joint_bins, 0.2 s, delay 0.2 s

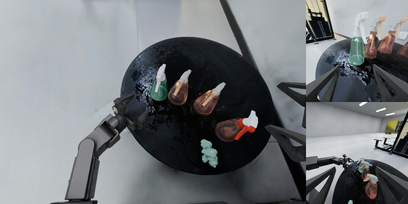R joints -81 61 99 -111 -79 3 -10, 459 -132 335, 57 82 -7, 82 -57 0, 99. L joints 30 -17 -15 54 16 -42 4, 593 141 78, 72 -69 -11, -69 -72 2, 83. Camera 372 117 573, 41 -5 -91, -6 -100 3

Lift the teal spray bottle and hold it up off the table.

128 128 128 128 128 128 128 252 132 128 125 121 126 125 133 212
